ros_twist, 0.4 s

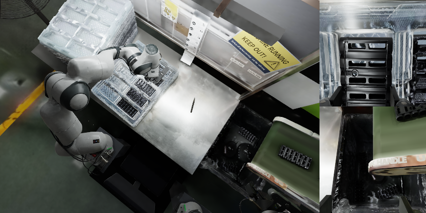R 350 -449 397, 50 -1 -87, -2 -100 0, 89. L 592 370 126, -3 0 -100, -100 8 3, 65. Camera 245 58 1243, 18 12 -98, 59 -81 0

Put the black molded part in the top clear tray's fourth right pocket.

right_twist: {linear: {x: 0.000, y: 0.000, z: 0.000}, angular: {x: 0.00, y: 0.00, z: 0.00}}
right_gripper: {position: 0.089}
left_twist: {linear: {x: -0.001, y: 0.000, z: 0.001}, angular: {x: 0.02, y: -0.01, z: -0.01}}
left_gripper: {position: 0.025}
